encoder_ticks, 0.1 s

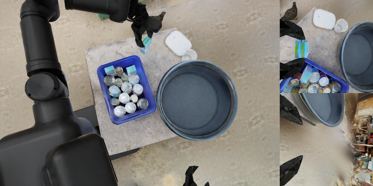R joints 7 -8 -19 -116 12 46 41, 482 -348 205, 78 19 -59, 25 -97 1, 94. L joints 99 92 84 -102 37 35 -48, 404 451 253, 18 -28 -94, -83 -56 0, 57. Camera 239 81 1113, 4 11 -99, 95 -30 1
2129,1960,1833,733,2181,2577,2514,94,3178,3097,3009,891,2468,2444,1497,57

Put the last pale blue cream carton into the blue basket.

2129,1960,1833,733,2181,2577,2514,95,3177,3038,3007,827,2405,2377,1441,15
